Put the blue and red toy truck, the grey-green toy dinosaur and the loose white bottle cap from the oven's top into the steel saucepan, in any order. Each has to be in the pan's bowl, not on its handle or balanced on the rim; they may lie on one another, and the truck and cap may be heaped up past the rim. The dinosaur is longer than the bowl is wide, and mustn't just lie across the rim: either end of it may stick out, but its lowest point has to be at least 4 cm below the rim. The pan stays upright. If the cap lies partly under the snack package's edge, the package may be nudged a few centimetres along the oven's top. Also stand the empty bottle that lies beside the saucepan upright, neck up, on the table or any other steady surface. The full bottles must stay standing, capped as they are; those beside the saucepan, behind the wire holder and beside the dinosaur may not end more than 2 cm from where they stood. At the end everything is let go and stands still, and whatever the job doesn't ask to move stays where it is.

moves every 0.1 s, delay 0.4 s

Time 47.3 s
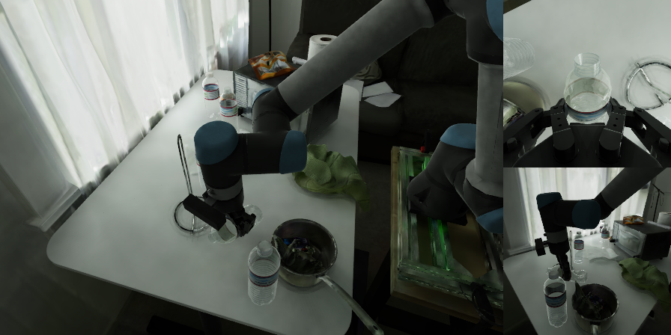C542 R492649365502600506418498557053

R509493503481493508490
R509494504481493508490
R510495504481493507490
R510495505480492507490
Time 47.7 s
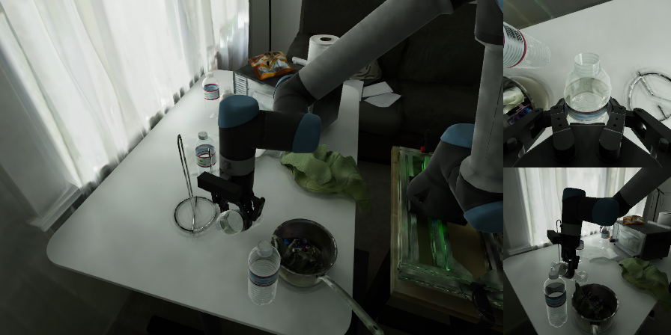C542 R495646366494599485414503550053

R511496504481492507490
R511496505481493508490
R511497505481493508490
R512497505481493507490
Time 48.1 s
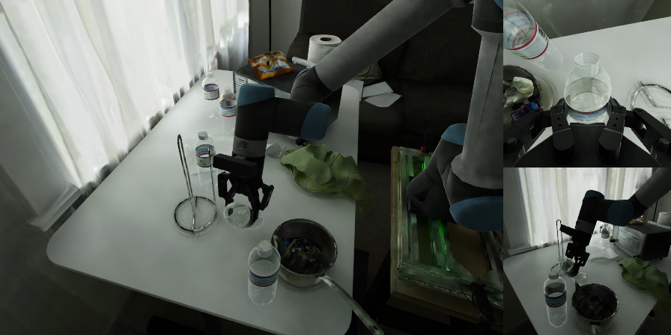C542 R498644368487591460409505541053

R512499505481492507490
R513500505481493507490
R512502506480493508490
R512503505480493507490
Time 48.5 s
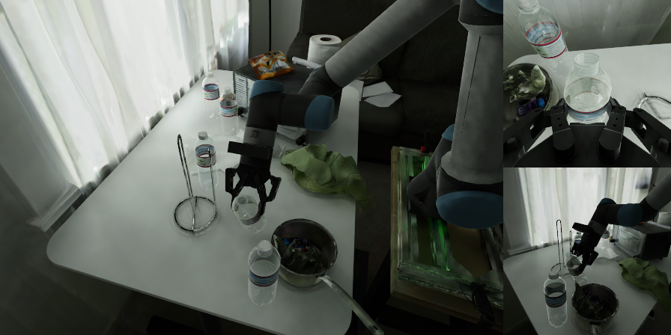C542 R501642370483577439405505532053

R509507504486495505490
R506509503493497502490
R503511501
R502510500
